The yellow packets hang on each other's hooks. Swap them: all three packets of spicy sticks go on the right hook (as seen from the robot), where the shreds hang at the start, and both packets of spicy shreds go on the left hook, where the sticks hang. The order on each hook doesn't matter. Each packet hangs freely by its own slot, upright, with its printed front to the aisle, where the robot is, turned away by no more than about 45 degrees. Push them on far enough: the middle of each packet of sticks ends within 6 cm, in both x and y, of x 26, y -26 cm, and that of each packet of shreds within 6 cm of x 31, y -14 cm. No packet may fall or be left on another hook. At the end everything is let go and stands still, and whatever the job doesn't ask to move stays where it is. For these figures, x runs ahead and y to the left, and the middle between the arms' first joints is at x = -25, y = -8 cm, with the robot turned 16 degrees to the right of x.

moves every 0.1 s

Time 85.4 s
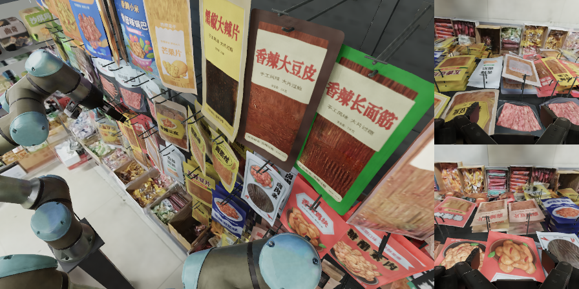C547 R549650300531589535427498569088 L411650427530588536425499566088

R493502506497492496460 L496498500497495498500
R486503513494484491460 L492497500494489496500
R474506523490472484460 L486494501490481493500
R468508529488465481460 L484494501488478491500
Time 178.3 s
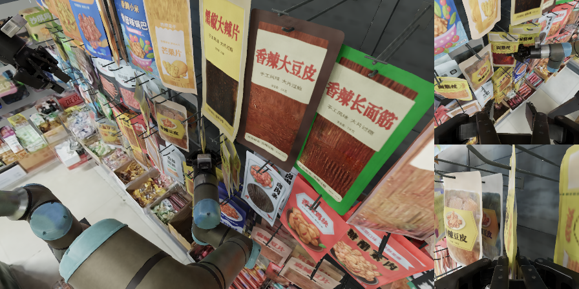C547 R490669405494515599600499506007 L396597397560580505509500400050

R500500500500500501518
R500500500500500501518
R500500500500500500518
R500500500500500500509
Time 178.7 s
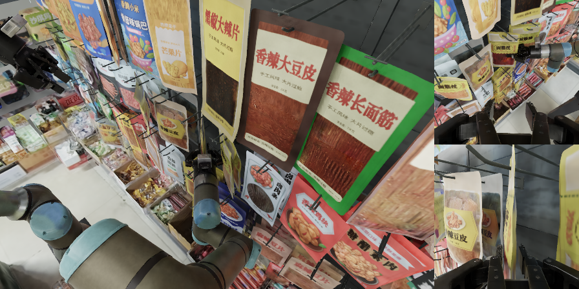C547 R490669405494515599600499506025 L396597397560580505509500400050

hold
hold
hold
hold
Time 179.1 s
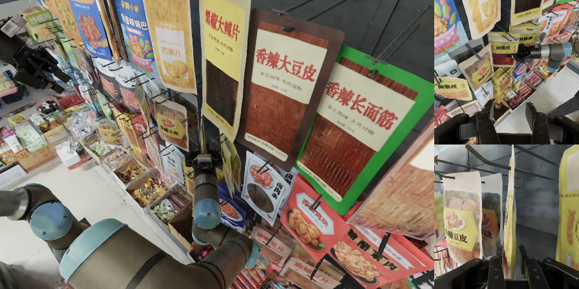C547 R490669405494515599600500506025 L396597397560580505509500400050

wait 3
R500500488
R501500476
R502499462
R503499457
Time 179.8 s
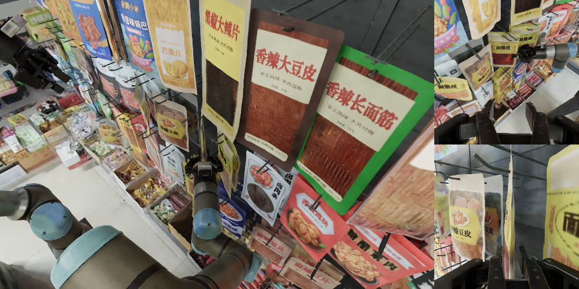C547 R490669396494515599600500506025 L396597397560580505509500400050

R503499453
R503500453
R489499463501500499530
R475499474500500500530
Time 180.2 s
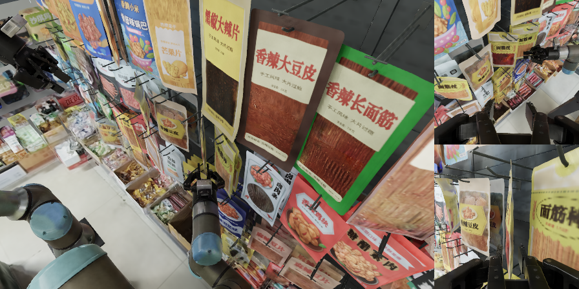C547 R489669381494515599600499506031 L396597397560580505509500400050

R459499505500500500530
R454500528500500500518
R449500545501500500506
R450500544
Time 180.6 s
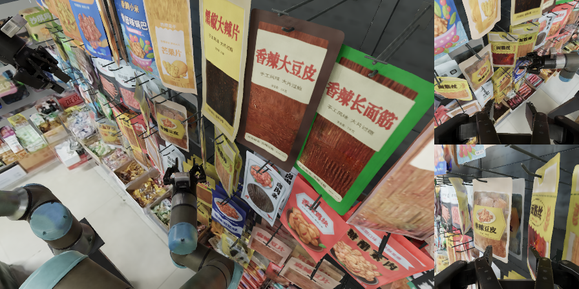C547 R472668390494515599600499506055 L396597397560580505509500400050

R450500545
R450500545
R450501545
R450501544500499500500
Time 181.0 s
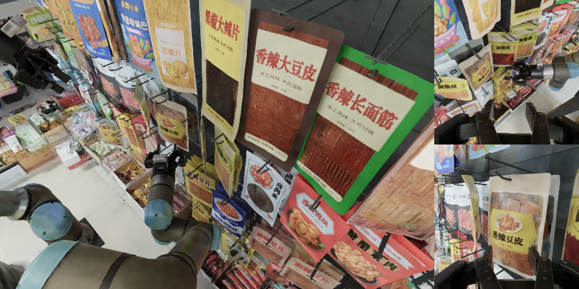C547 R456668405494514599600499506055 L396597397560580505509500400050

R450501544
R450500544
R454500543
R458500542
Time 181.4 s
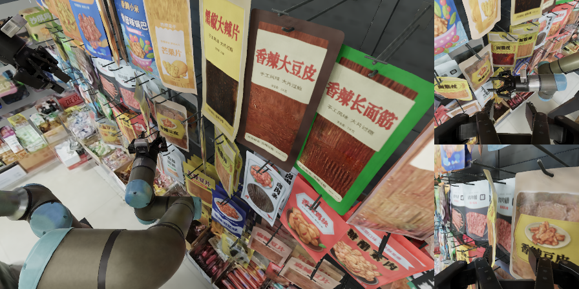C547 R438668422494514599600499507055 L396597397560580505509500400050

R468501533
R476501524500499501500
R489501511
R495500505
